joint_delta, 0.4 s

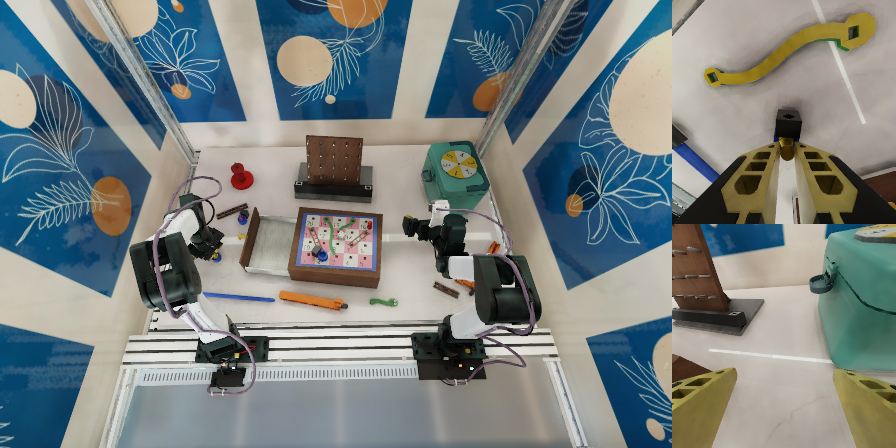R joints 0 88 22 41 -12 3, 380 -273 90, 88 20 -42, 16 -98 -13, 93. L joints 18 99 60 -46 -3 -39, 292 404 40, 6 9 -99, 85 -53 0, 13. Camera -146 7 973, 50 0 -87, -2 -100 -1

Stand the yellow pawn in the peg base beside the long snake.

R514460512438504492500 L500500498504500500513
